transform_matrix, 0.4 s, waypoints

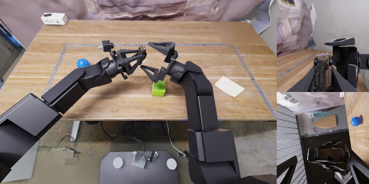R 553 -25 189, 42 90 14, -15 22 -96, 98. L 560 1 191, 33 -91 25, -94 -32 9, 29. Base. Camera 218 21 513, 50 -3 -87, -2 -100 2
right matrix: 0.895 -0.151 0.420 0.553 -0.383 0.225 0.896 -0.025 -0.229 -0.963 0.144 0.189; gripper: 0.098
left matrix: 0.003 -0.943 0.332 0.560 0.271 -0.319 -0.908 0.001 0.963 0.092 0.255 0.191; gripper: 0.029
base: 0.000 0.000 0.000

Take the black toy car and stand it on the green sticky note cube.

right matrix: 0.894 -0.150 0.422 0.558 -0.382 0.234 0.894 -0.010 -0.232 -0.961 0.152 0.193
left matrix: 0.003 -0.944 0.331 0.560 0.272 -0.318 -0.908 0.000 0.962 0.093 0.255 0.191; gripper: 0.000
base: 0.000 0.000 -0.001
